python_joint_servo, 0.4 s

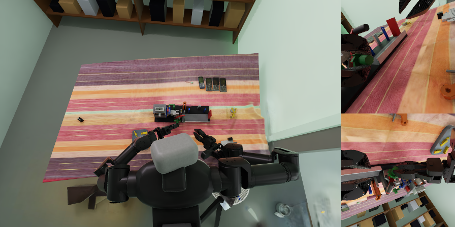R joints -26 -84 93 -130 11 10 -29, 283 -170 116, 69 57 -44, 63 -17 76, 20. L joints -3 34 -42 -110 -89 -20 -23, 357 -47 66, 45 -69 -57, 5 66 -75, 22. Camera 66 0 1286, 30 0 -96, -5 -100 -2
right.servo_j([-0.454, -1.458, 1.619, -2.276, 0.195, 0.179, -0.506])
right.gripper.move(0.020)
left.servo_j([-0.058, 0.598, -0.739, -1.913, -1.558, -0.348, -0.410])
left.gripper.move(0.022)

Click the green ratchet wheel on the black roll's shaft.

left.servo_j([-0.078, 0.589, -0.734, -1.895, -1.546, -0.359, -0.408])
left.gripper.move(0.000)
